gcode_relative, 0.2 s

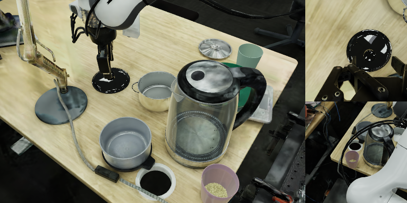R 705 124 55, 0 -4 -100, -64 77 -3, 76. Camera 217 539 587, 42 -53 -74, -79 -61 0

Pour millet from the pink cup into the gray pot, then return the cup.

G91 G1 X-20.5 Y17.9 Z13.0 A-3.2 B-0.2 C6.2 S88.0
